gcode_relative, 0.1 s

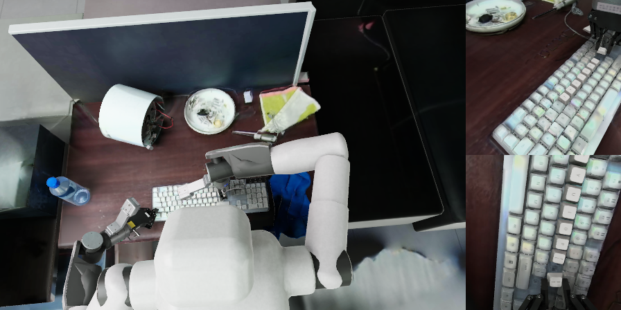R 290 3 47, -1 1 -100, 99 16 -1, 15. L 246 250 33, 49 -57 -65, -76 -65 0, 0. Camera 5 -33 1188, 35 -2 -94, -9 -100 -2

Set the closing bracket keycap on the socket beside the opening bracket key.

T1 G91 G1 X-3.0 Y2.2 Z-0.5 A0.1 B0.2 C-3.5 S9.8
